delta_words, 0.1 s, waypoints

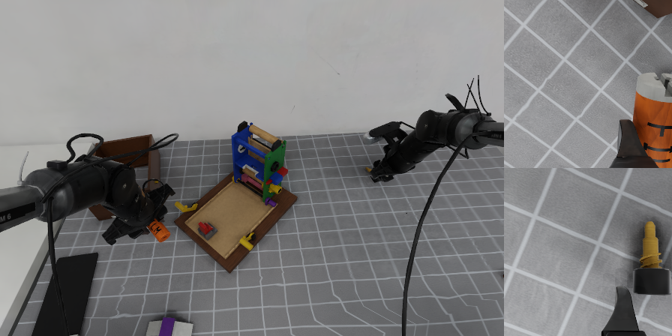R 319 565 466, -9 96 28, 91 -3 42, 42. L -224 508 300, -1 97 25, 73 -16 66, 28. Camera 597, -2 75 66, 100 3 0

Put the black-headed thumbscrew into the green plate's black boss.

R left 2 down 2 away 1 tipaway 0 close 1 L right 3 up 13 away 12 tipaway 3 ccw 1 tipright 1 close 28
